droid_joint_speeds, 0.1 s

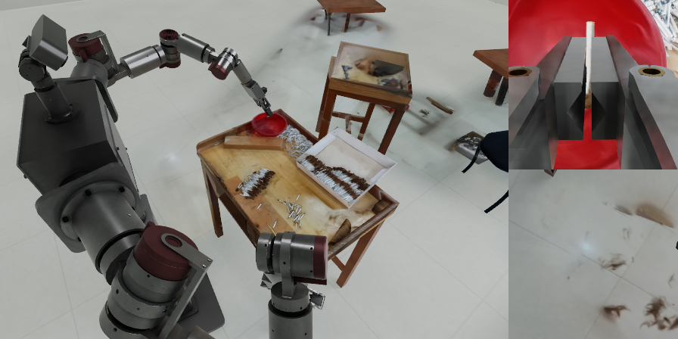R joints 135 -27 -87 -122 83 131 12, 312 -474 150, 28 -1 -96, 61 -77 19, 82. L joints -2 56 13 -69 -76 55 -69, 665 312 124, 49 -9 -87, 12 -98 17, 3. Camera 96 -659 917, 31 61 -73, 89 -45 0

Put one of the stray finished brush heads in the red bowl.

[0.00, 0.00, 0.00, 0.00, 0.00, 0.00, 0.00, 0.00, 0.03, 0.00, 0.01, -0.01, 0.01, -0.01, -0.01, 1.00]
